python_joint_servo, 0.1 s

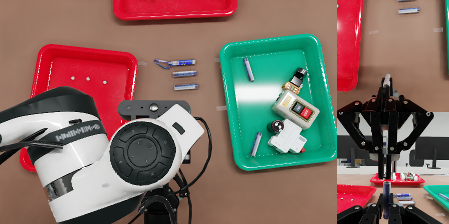R joints 71 48 17 -111 -101 82 156, 307 15 110, 100 -1 0, -1 -100 0, 13. L joints -31 19 -28 -115 11 131 -65, 310 17 161, 0 0 -100, -2 -100 0, 8. Camera 307 -18 865, 14 2 -99, -2 -100 -2
right.servo_j([1.231, 0.839, 0.293, -1.937, -1.761, 1.422, 2.721])
right.gripper.move(0.013)
left.servo_j([-0.540, 0.337, -0.493, -2.010, 0.194, 2.285, -1.133])
left.gripper.move(0.008)

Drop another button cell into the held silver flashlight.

right.gripper.move(0.000)
left.servo_j([-0.540, 0.347, -0.493, -2.004, 0.197, 2.289, -1.133])
left.gripper.move(0.000)
